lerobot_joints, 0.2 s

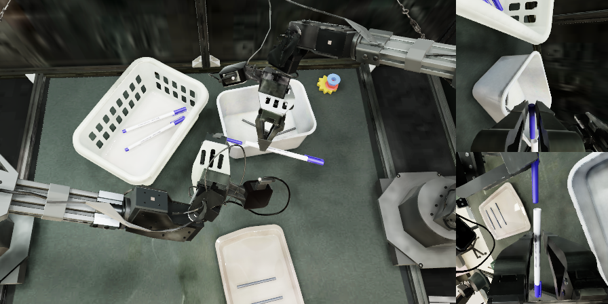R joints -39 11 12 34 77 -30, 135 -115 155, -52 27 -81, 77 -27 -58, 8. L joints -6 28 3 71 66 -20, 150 -30 152, 82 -28 -50, 46 -18 87, 6. Camera -154 -27 796, 40 -2 -92, -5 -100 1
{"right_j1.pos": -39.2, "right_j2.pos": 11.1, "right_j3.pos": 11.7, "right_j4.pos": 34.5, "right_j5.pos": 77.4, "right_j6.pos": -29.7, "right_grip.pos": 15, "left_j1.pos": -5.6, "left_j2.pos": 27.5, "left_j3.pos": 2.8, "left_j4.pos": 70.7, "left_j5.pos": 65.6, "left_j6.pos": -20.4, "left_grip.pos": 12}

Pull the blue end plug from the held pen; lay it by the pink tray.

{"right_j1.pos": -39.7, "right_j2.pos": 11.1, "right_j3.pos": 11.6, "right_j4.pos": 34.7, "right_j5.pos": 77.6, "right_j6.pos": -29.8, "right_grip.pos": 0, "left_j1.pos": -5.8, "left_j2.pos": 25.4, "left_j3.pos": 3.2, "left_j4.pos": 59.8, "left_j5.pos": 65.2, "left_j6.pos": -17.0, "left_grip.pos": 0}
